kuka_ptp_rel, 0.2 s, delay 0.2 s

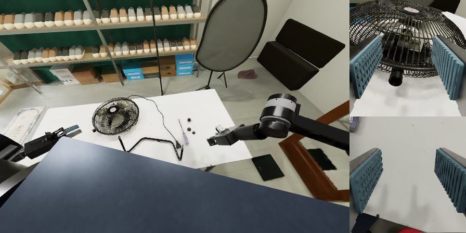R joints -9 47 -115 66 71 32, 423 -123 147, 34 20 -92, 68 -73 9, 49. L joints 99 -6 -73 -60 -96 -28, 304 637 128, 84 -50 -21, -46 -86 22, 47. Torso joints 324. Base. Head 13 54. Camera 108 13 728, 56 13 -82, 23 -97 0

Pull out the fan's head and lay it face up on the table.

R: GRIP(48.9)
L: PTP_REL {A1 0.86, A2 -3.35, A3 -2.45, A4 -0.03, A5 0.03, A6 0.00}
L: GRIP(49.4)
